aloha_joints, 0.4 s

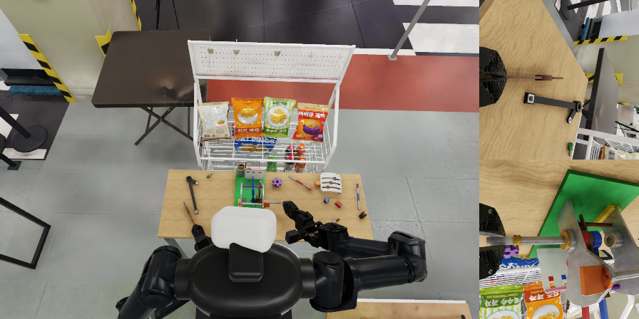R joints 135 -100 -77 -126 10 22 -26, 387 -205 76, 77 47 -43, 50 -3 87, 11. L joints 22 32 -48 -109 27 -18 75, 295 220 13, 79 43 -43, 47 -88 0, 4. Camera -112 20 1347, 50 -1 -86, 0 -100 1
[0.388, 0.567, -0.841, -1.904, 0.472, -0.314, 1.303, 0.04, 2.354, -1.751, -1.347, -2.196, 0.173, 0.381, -0.449, 0.12]

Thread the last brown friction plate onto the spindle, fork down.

[0.471, 0.647, -0.796, -2.135, 0.409, -0.222, 1.305, 0.00, 2.354, -1.751, -1.347, -2.196, 0.173, 0.381, -0.449, 0.00]
